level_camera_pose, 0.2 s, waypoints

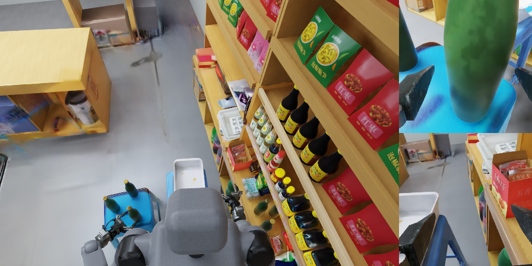R 204 1388 552, -17 27 95, 98 0 18, 88. L -390 1507 393, 58 38 72, 78 0 -63, 88. Camera 1573, 1 82 57, 100 -2 0
R551847388483527595598500518088 L403877348558538572578500437088

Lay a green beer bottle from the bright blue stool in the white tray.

L403877349559537572577501437088
